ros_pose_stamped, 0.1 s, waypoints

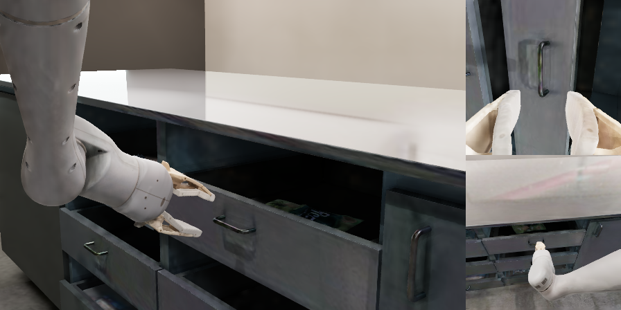R 543 -4 -139, 88 7 -47, 47 3 88, 45. Camera 113 -742 138, 55 81 -21, 83 -56 0
pose: {position: {x: 0.5434, y: -0.0037, z: -0.1386}, orientation: {x: 0.584, y: 0.628, z: 0.380, w: 0.348}}
gripper: {position: 0.0454}

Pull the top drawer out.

pose: {position: {x: 0.5499, y: -0.0031, z: -0.1415}, orientation: {x: 0.582, y: 0.629, z: 0.379, w: 0.349}}
gripper: {position: 0.0448}
